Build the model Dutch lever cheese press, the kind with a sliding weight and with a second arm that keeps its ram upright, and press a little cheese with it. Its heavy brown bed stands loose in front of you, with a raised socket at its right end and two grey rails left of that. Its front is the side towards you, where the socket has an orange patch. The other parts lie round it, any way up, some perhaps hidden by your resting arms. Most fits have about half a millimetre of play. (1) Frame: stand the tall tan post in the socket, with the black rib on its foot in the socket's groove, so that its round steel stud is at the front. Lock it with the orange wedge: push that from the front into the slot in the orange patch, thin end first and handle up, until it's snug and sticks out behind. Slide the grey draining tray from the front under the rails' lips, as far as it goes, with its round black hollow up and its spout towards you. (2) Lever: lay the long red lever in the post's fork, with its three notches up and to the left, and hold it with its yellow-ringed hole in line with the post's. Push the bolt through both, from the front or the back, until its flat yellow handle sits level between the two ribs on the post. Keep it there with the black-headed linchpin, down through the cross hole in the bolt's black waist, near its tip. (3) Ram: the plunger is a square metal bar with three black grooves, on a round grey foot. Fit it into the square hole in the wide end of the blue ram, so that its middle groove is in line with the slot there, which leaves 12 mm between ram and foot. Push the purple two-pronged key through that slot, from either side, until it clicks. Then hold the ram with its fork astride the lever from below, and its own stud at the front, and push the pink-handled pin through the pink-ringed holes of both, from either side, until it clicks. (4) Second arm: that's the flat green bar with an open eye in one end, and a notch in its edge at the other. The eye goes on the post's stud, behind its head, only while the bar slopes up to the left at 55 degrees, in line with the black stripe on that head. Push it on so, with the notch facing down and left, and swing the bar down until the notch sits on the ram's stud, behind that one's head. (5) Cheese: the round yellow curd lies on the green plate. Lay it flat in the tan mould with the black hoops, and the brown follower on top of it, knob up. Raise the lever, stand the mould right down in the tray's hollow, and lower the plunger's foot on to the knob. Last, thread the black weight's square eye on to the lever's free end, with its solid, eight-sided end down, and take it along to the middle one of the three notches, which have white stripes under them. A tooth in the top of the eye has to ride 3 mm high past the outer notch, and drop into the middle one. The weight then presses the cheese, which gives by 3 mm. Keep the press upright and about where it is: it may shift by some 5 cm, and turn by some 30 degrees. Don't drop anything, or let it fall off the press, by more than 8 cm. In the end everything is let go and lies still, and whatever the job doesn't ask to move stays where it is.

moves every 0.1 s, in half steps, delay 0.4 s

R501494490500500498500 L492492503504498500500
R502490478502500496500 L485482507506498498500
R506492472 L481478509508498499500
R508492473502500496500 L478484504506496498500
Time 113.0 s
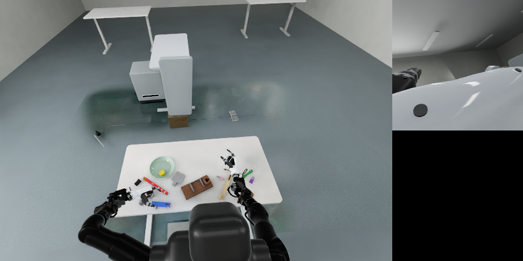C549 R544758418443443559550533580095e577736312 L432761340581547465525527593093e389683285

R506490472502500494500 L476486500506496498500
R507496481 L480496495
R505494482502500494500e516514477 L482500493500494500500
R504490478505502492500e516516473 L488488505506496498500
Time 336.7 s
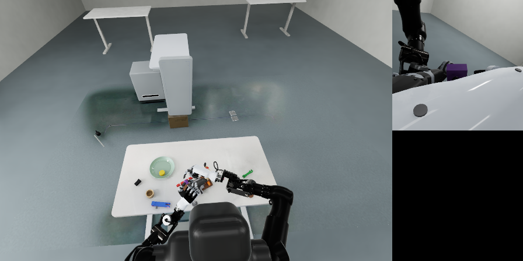C549 R482715349415517449447460575038e596698322 L478714348485408536580510560011e421747264

R506500502
R516498507
R523498512
R527498518
R515500511
R515498509
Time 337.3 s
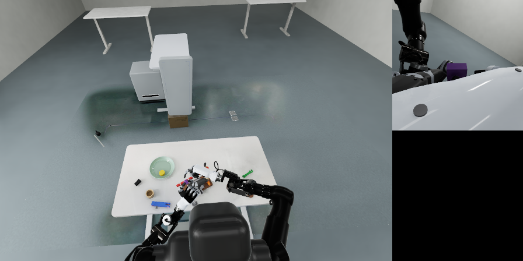C549 R483715350416517449447460575039e597697322 L478714348485408536580510560011e421747264

R521498512
R527498516
R517500511
R512502507494500502500 L500488500
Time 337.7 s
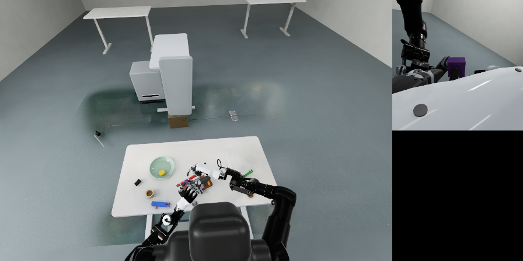C549 R487714352415517449447460575039e599697321 L478714348485408536580510560011e421747264

R512504503490500505500 L500476500
R514508503490500505500 L500470500
R516508503488500505500 L500470500
R516506505488500505500 L500470500
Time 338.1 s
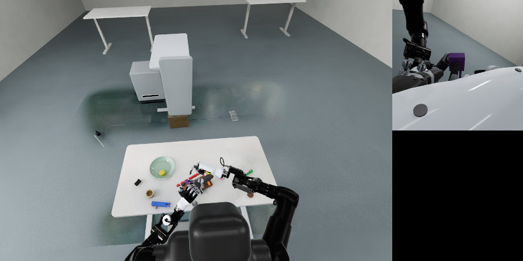C549 R490714355415517450447460575039e601696320 L478714348485408536580510560011e421747264

R514508505490500503500 L500472500
R510508503490500503500 L500472500
R508508501488500505500 L500470498
R508510501488500505500 L500470498
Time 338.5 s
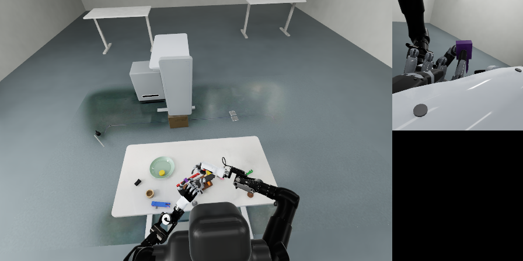C549 R493714355415509448448464578039e602698319 L478708348484408536580510560011e420747264

R508510501488500505500 L500470500e489492513
R508508501486500505500 L500470500e489492513
R506508498488500505500 L502472500
R510514499479500508500e505532490 L500484500
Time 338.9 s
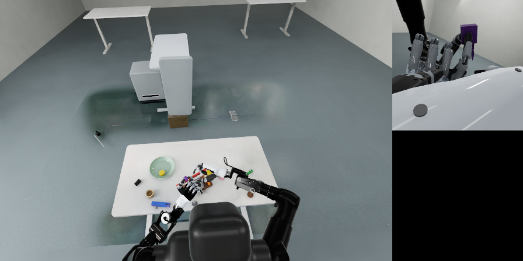C549 R495716356415503448449469580039e603699318 L478702348485408536580510560011e419746265

R514520499467500514500e507540486 L500494500
R516530497461500515500
R514528495463498515500
R512526497463500515500
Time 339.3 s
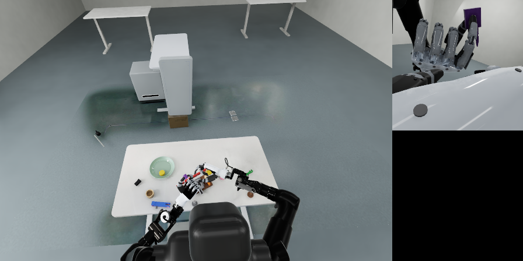C549 R496717355415494448451475583039e603702317 L478697348485408536580510560011e417745266

R512524497463500515500
R511522493465498515500
R510522495465498515500e503540480
R510524495463500515500e504542478
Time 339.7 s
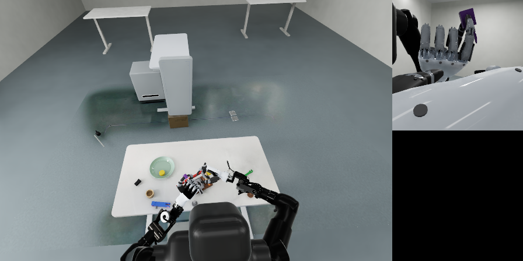C549 R499721355417472452452492588039e604709315 L478697348485408536580510560011e417745267

R510530495461500513500
R509526493463498513500
R507522492465498515500
R507524492463498515500
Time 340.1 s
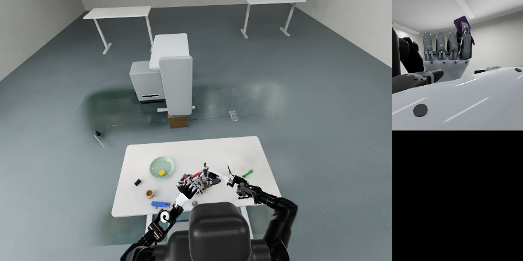C549 R502724354422451462452509587039e604715312 L478697348485408536580510560011e417745267

R507524492463500515500
R507522492463500515500
R507520490465498513500
R502514494479498508500
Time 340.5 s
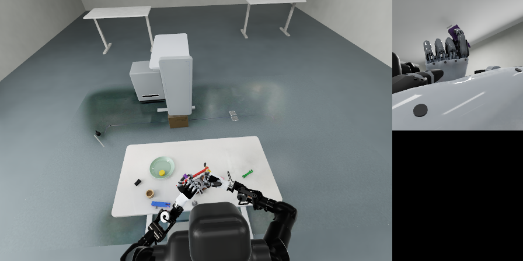C549 R504728353428435477449526582039e605720309 L478697348485408536580510560011e417745267

R502512494479498508500e499518486
R504514496473500512500
R503516492477500510500
R501512492479498508500
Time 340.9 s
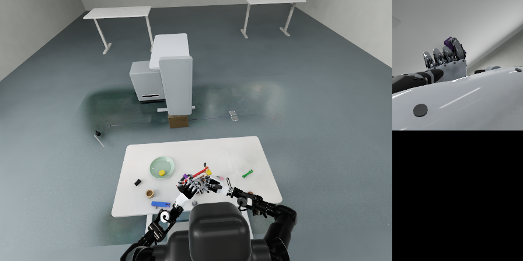C549 R505731352435424494446540574039e605723306 L478697348485408536580510560011e417745267

R502510494477498510500
R502512494477498510500
R500510496486498505500
R500508496486500505500
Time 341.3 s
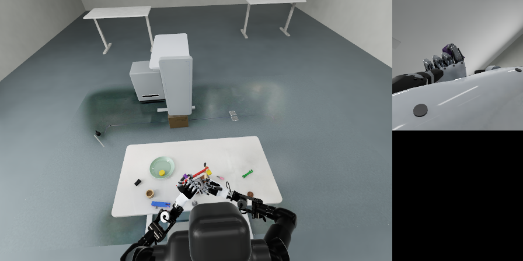C549 R506733351440420506443547567039e605726304 L478697348485408536580510560011e417745267

R502506496481500509500
R502510494479498508500
R500508496483498507500
R500508496481500509500
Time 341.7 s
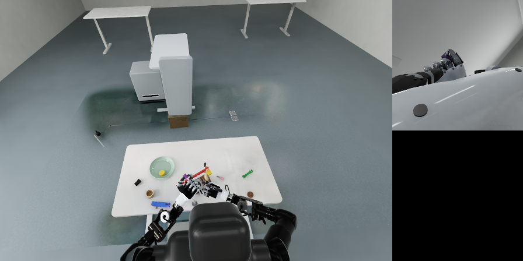C549 R506735351445418516440553560039e605727302 L478697348485408536580510560011e417745267

R500510496475500510500
R500510496475498510500
R498504500481498507500
R496498502485500507500
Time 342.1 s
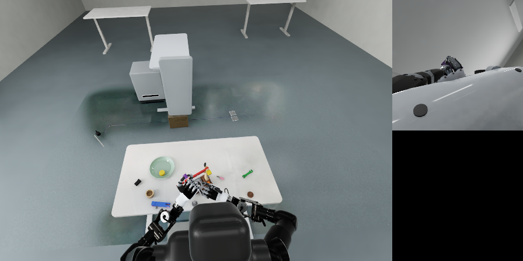C549 R507736351450418527437557553039e606728301 L478697348485408536580510560011e417745267

R496496502485500507500
R494496502483498507500
R496498502488498505500
hold
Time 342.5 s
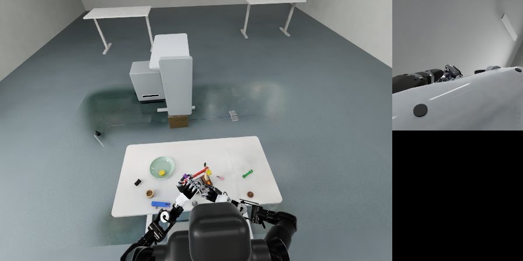C549 R507736351455420540433560544039e606729300 L478697348485408536580510560011e417745267

hold
hold
hold
L502498498502500502494e500500502
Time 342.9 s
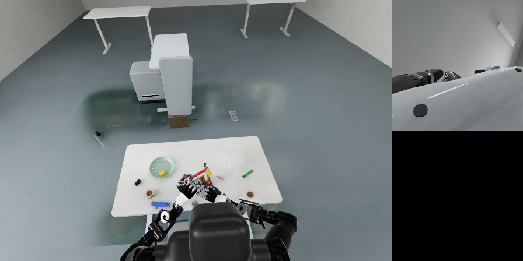C549 R506736351457422547430561537039e606729300 L478697348485408536580510560011e417745267

L510496497506500506494e498498506
L523494492513500515494e495496512
L533494488518500525494e491492517
L539494485522500532494e486488523
L545496483527498538494e484484529
L549500484533496543494e484482533
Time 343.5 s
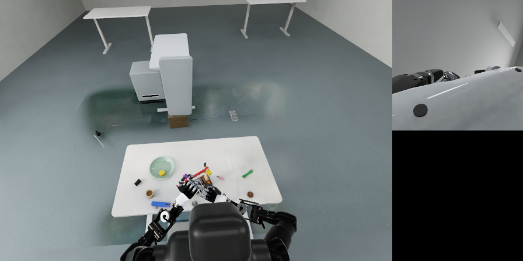C549 R506736351457422547430561537039e606729300 L480696348488406533579511560011e417744268

L549504486537496547494e481478535
L549510488538494551494e481476537
L547518491542492553494e479472539
L542524497546490554494e481468541
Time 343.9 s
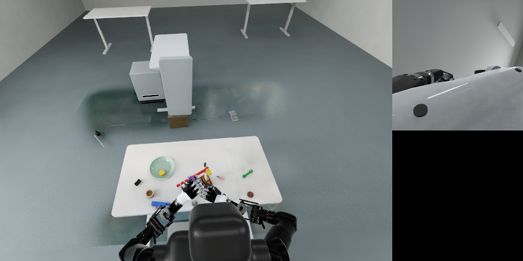C549 R506736351457422547430561537039e606729300 L489694344512402515575519564011e414742273

L536528505548488554494e481466541
L527528512548486552494e481464537
L519530519550486550494e481462535
L510528527551484548494e484462533
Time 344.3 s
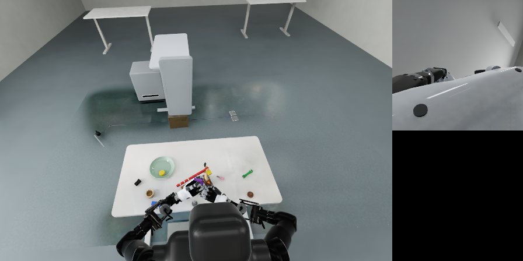C549 R506736351458422547430561537039e606729300 L499697341547413488563524574011e410737280

L501522534549484546494e484462529
L495518538547484544494e486462527
L491514541545484539494e486464523
L487508541543486535494e488466521
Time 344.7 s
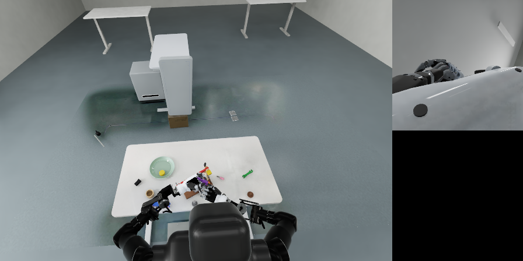C549 R506736351458422547430561537039e606729300 L505703342574440470549517586011e407731287

L485504539538486531494e491470517
L485500535532488524494e491474513
L488500527527490520494e493478510
L490498521519492515494e495484508
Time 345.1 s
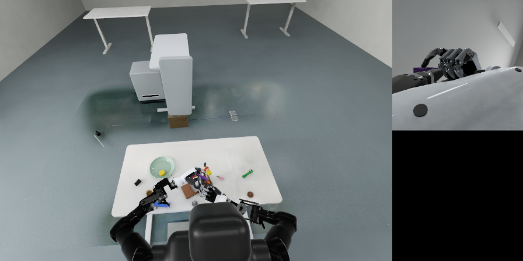C549 R506736351458422547430561537039e606729300 L505708350592483466534495594011e404723292

L493498512511496509494e498490504
L498500504e500496502
hold
hold
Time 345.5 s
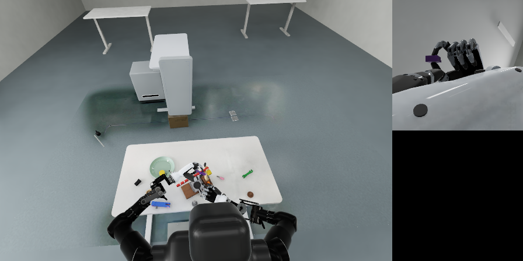C549 R506736351458422547430561537039e606729300 L503708356596506472528480594011e402718295

hold
hold
L500514502
L500526502
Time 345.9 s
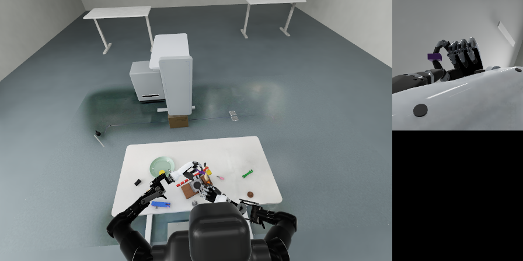C549 R506736351458422547430561537040e606729300 L502708357596509474528477593011e402717295

L500530500
L500528500
L500526500
L502526500
L502522500
L502518498
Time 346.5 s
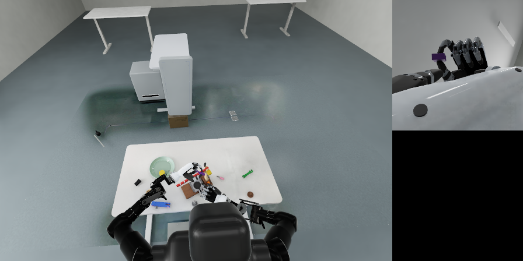C549 R506736351458422547430561537040e606729300 L502712357596510474528476593011e402718295

L502518498
L502518498
L500516500
L500514500
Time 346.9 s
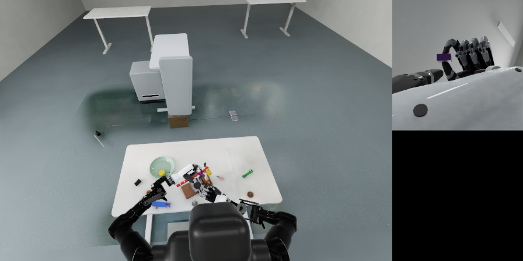C549 R506736351458422547430561537040e606729300 L502716357596510474528477593011e403720294

L502512500
L502512498
L502510498
L502510500
